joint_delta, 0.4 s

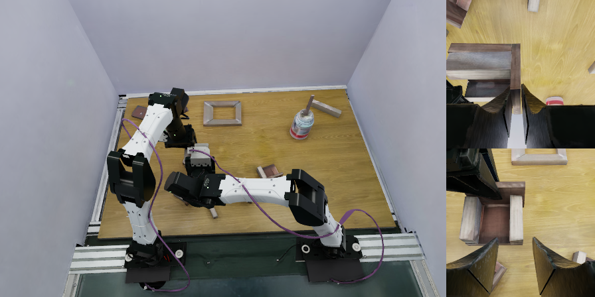R joints 75 119 98 -31 67 51, 268 125 174, 95 -1 -32, -2 -100 -1, 41. L joints -17 109 103 -83 5 -105, 343 158 167, -2 -10 -99, 100 -2 -2, 9. Camera -171 49 970, 53 0 -85, -4 -100 -2

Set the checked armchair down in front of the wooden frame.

R476509493556485450499 L500500500500500500495
